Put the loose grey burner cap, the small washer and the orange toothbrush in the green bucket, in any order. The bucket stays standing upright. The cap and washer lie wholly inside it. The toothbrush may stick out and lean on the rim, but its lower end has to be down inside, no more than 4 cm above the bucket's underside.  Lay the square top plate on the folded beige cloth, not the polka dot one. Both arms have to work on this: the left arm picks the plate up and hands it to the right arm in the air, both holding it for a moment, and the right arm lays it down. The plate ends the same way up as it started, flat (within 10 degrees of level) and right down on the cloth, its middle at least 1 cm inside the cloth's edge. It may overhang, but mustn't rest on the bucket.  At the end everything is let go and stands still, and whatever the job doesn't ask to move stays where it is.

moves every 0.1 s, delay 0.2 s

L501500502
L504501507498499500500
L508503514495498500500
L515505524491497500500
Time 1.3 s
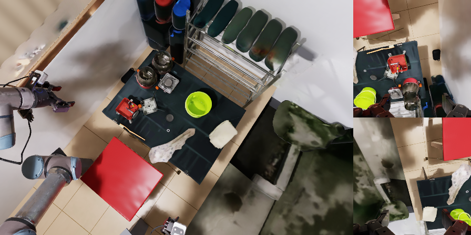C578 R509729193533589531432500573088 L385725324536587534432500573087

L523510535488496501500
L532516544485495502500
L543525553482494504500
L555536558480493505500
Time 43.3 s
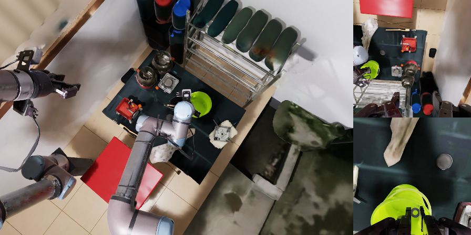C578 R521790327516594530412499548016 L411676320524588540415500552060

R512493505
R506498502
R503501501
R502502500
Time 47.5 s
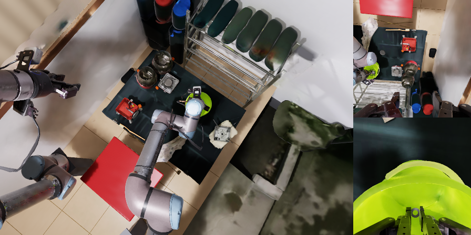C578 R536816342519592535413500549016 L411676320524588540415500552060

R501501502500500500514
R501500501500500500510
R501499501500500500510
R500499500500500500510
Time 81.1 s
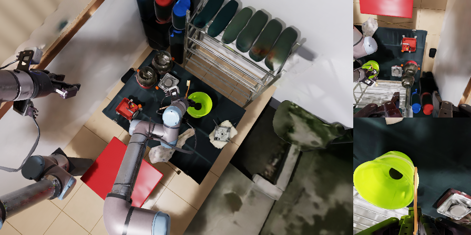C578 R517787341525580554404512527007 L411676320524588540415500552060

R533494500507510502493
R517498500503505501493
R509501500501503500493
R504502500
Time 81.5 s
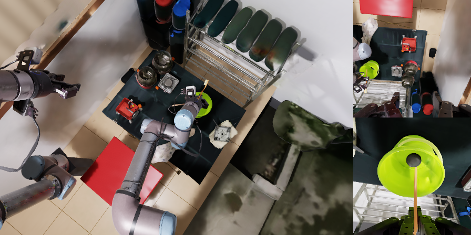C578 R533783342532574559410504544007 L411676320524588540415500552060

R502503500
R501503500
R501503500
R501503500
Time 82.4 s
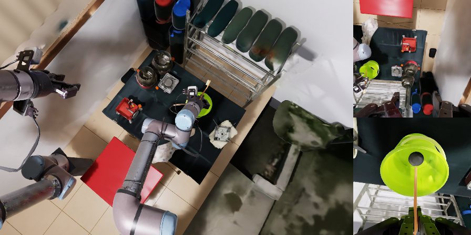C578 R535783342534573559411504546007 L411676320524588540415500552060

R500506500
R500512499
R501518499
R501522498
R501524498
R501519498
R501519499
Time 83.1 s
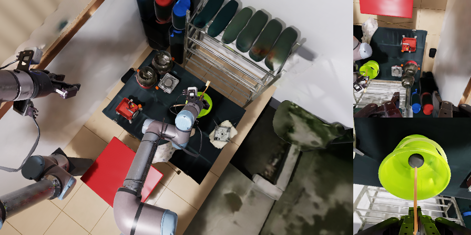C578 R535786342534573559411503546007 L411676320524588540415500552060

R500520499
R500522499
R500524499
R500525499
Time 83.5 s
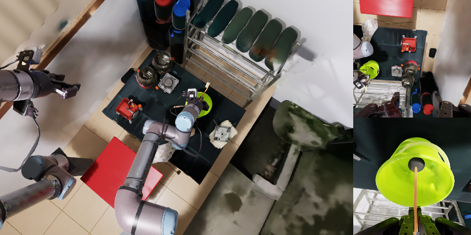C578 R535791342534573559411503546007 L411676320524588540415500552060

R500522499
R500522499
R500523499
R500524500
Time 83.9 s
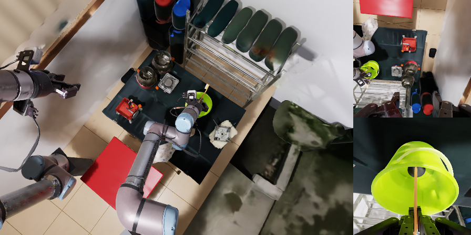C578 R535797341534573559411503546007 L411676320524588540415500552060

R500525500
R500525500
R500522499
R500519499
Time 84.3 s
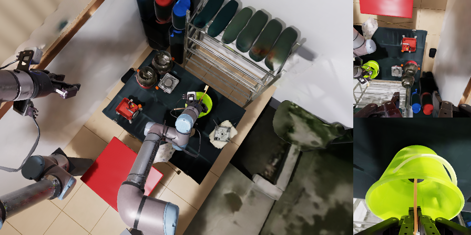C578 R535802341534573559411503546007 L411676320524588540415500552060

R500517499
R500513499
R500510499
R500507499
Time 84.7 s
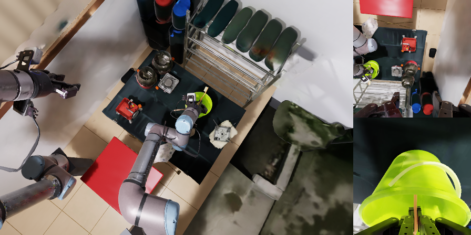C578 R535807341534573559411503546007 L411676320524588540415500552060

R500505499
R500503499500500501516
R500502499500500501516
R500501499500500501516
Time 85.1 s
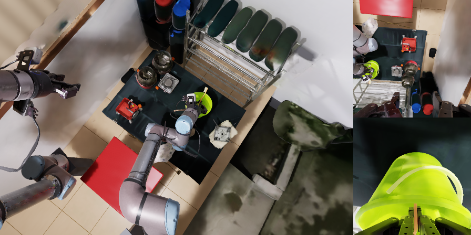C578 R535808341534573559411503546007 L411676320524588540415500552060

R500500499500500500516
R498496496500500500509
R496491492
R494486489
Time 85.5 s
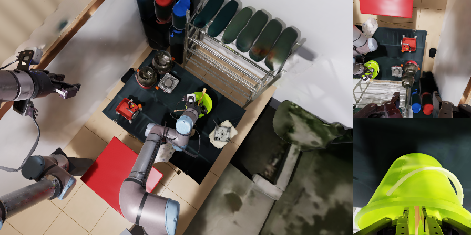C578 R535809341533573559411503546023 L411676320524588540415500552060

R493480488
R492479487
R492480487
R492480487501500500522
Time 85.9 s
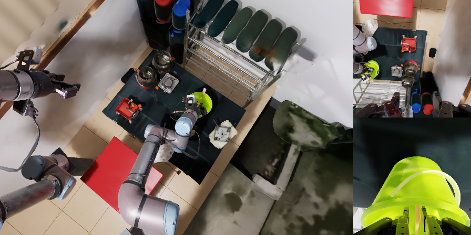C578 R534807339533574559411503546023 L411676320524588540415500552060

R492480486501500500522
R492479486501500500522
R491479486500500500522
R491478486500500500510
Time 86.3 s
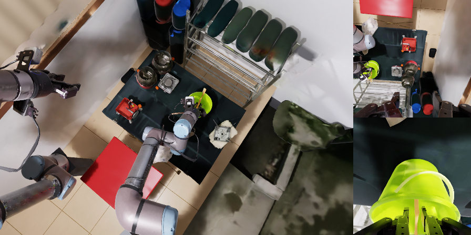C578 R532803336533573559411503546029 L411676320524588540415500552060

R491479486
R493483489
R495488492
R497492495
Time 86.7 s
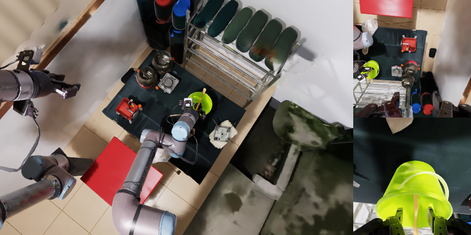C578 R530798332533573559411503546045 L411676320524588540415500552060

R498495498
R499496499
R499497500
R500497500
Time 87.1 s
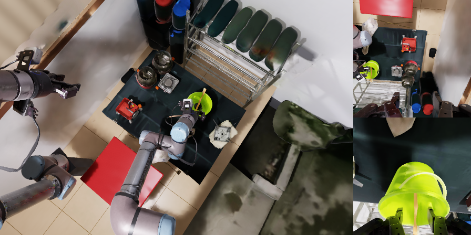C578 R529797331533573559411503546045 L411676320524588540415500552060

R500497500
R500497500
R500497500
R500497500
R500498500
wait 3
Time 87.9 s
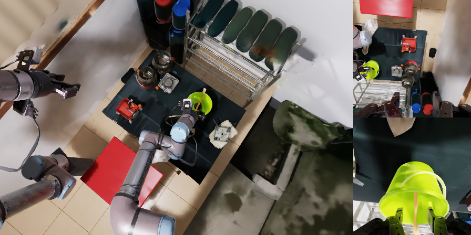C578 R529796331533573559412503547045 L411676320524588540415500552060

hold
R496493497
R488475487499503502500
R476451470497507504500
R464427449495510506500
R455410428494514507500
R462427438495511506500
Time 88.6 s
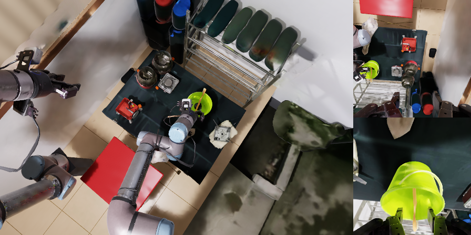C578 R527790328534574558413502548045 L411676320524588540415500552060

R460426425494512505500
R461431419494512505500
R464437416495512504500
R470449427496510503500
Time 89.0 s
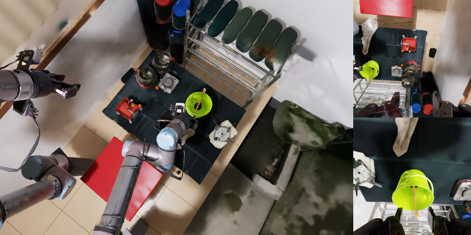C578 R517771312535579551418500557045 L411676320524588540415500552060

R480467448497507502500
R488481468498505501500
R494491483
R497496492
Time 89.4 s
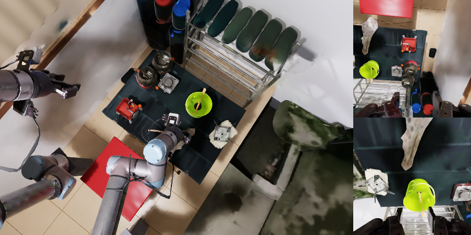C578 R509757295537581545423500564045 L411676320524588540415500552060

R499499496
hold
hold
hold
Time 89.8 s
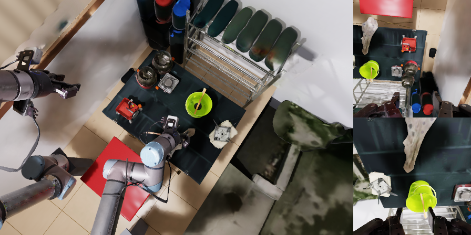C578 R508756292538582544424500565045 L411676320524588540415500552060

hold
hold
hold
hold
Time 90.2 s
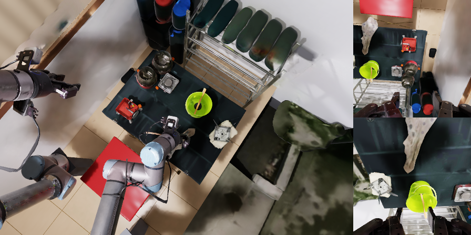C578 R508756292538582543424500565045 L411676320524588540415500552060

hold
hold
hold
hold
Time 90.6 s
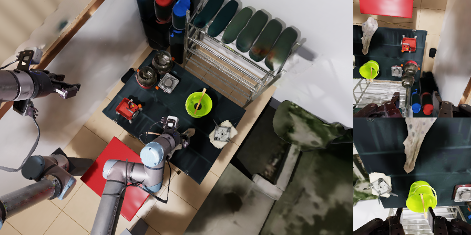C578 R508756292538582543424500565045 L411676320524588540415500552060

hold
hold
hold
hold
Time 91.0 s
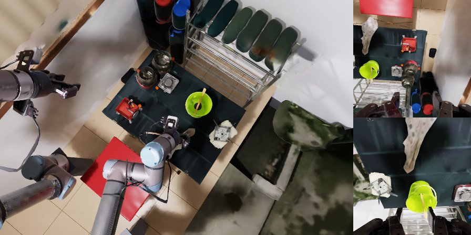C578 R508756292538582543424500565045 L411676320524588540415500552060

done
